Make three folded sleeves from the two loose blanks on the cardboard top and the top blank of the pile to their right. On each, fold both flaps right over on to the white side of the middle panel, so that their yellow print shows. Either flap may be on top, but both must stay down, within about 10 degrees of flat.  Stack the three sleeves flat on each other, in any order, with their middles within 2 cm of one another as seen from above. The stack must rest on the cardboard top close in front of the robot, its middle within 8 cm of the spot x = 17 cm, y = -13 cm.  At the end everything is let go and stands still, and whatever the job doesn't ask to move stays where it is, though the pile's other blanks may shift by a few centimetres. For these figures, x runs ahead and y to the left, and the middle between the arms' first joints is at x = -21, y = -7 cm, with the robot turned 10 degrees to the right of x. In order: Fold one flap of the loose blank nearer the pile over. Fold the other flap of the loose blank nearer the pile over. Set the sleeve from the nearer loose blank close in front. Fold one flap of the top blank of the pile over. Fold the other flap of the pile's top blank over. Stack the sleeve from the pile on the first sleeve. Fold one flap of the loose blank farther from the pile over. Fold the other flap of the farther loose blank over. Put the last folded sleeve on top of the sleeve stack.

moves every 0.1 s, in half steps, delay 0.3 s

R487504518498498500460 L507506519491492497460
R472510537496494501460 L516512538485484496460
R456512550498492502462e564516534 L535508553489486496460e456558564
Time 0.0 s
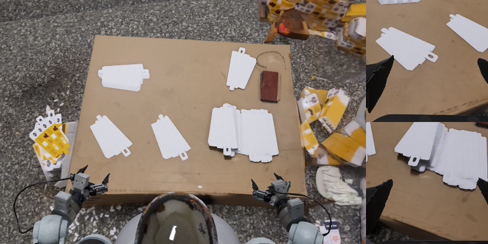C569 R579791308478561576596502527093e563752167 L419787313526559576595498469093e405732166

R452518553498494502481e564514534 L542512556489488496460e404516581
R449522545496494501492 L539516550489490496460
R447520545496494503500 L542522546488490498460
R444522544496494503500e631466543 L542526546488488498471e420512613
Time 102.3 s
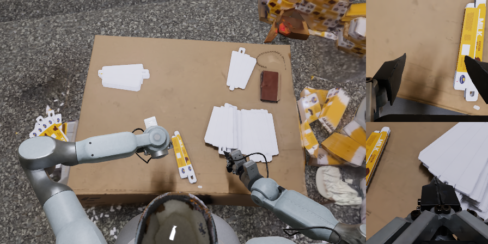C569 R546818339463564567587500549000e633722238 L474809337496599515596500529067e391717304

done
